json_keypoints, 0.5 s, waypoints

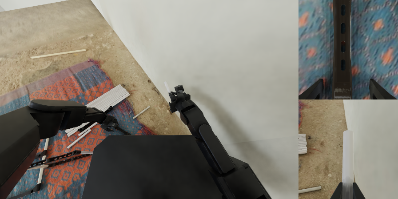R 492 -93 346, 87 32 -37, 40 -91 15, 11. L 397 293 17, -20 -37 -91, -88 47 1, 53. Base. Camera 217 24 771, 49 0 -87, 0 -100 0
{"right": {"points": [387.6, -131.2, 390.7, 485.9, -78.6, 343.7, 498.4, -107.1, 348.4]}, "left": {"points": [421.1, 337.2, 126.2, 364.2, 310.3, 17.7, 429.0, 275.7, 17.1]}, "base": [0.0, 0.0, 0.000]}

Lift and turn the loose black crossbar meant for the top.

{"right": {"points": [387.7, -131.1, 390.8, 488.2, -83.7, 344.6, 496.1, -101.8, 347.5]}, "left": {"points": [421.3, 336.7, 125.0, 382.3, 300.2, 16.3, 411.4, 284.7, 16.1]}}
